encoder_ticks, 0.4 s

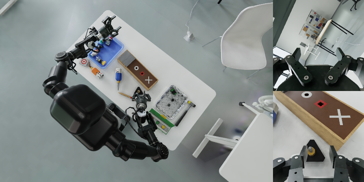R joints 23 -33 26 113 64 -30 31, 329 -96 88, 55 45 -70, 64 -77 0, 45. L joints -36 27 -47 -45 -3 -21 -17, 601 359 228, 99 -15 1, -6 -51 -86, 87. Camera 143 -203 1316, 14 11 -98, 65 -76 0
2313,1672,2343,3335,2771,1705,2396,45,1643,2354,1510,1540,2013,1811,1859,87

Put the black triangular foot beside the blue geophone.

2308,1729,2308,3266,2731,1733,2385,45,1643,2354,1510,1540,2013,1811,1859,87
